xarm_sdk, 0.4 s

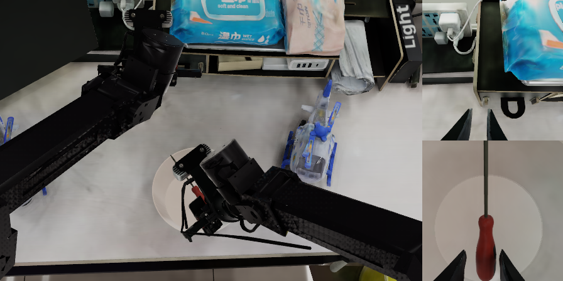R 280 -49 29, 27 31 -91, 65 -76 -6, 31. L 521 42 139, 80 -4 -60, -6 -100 -1, 16. Camera -5 -2 849, 45 -6 -89, -4 -100 5
right.set_servo_cartesian([280.5, -49.3, 29.0, -176.1, -24.1, 38.8])
right.set_gripper_position(298)
left.set_servo_cartesian([520.6, 42.4, 139.2, -179.3, -53.3, -3.9])
left.set_gripper_position(151)

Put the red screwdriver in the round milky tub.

right.set_servo_cartesian([274.0, -55.8, 50.2, -176.1, -23.9, 38.7])
right.set_gripper_position(309)
left.set_servo_cartesian([520.7, 42.6, 139.3, -179.3, -53.3, -3.9])
left.set_gripper_position(157)
